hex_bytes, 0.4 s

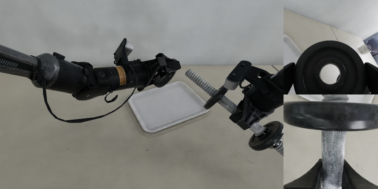R 249 330 290, -17 94 30, 69 -10 71, 24. L 59 260 388, 83 25 50, 49 -75 -44, 94. Camera 446, -1 66 75, 100 2 0

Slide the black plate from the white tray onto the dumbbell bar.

7FD8057F58648676DEFFF79186F7BD7907A176078D
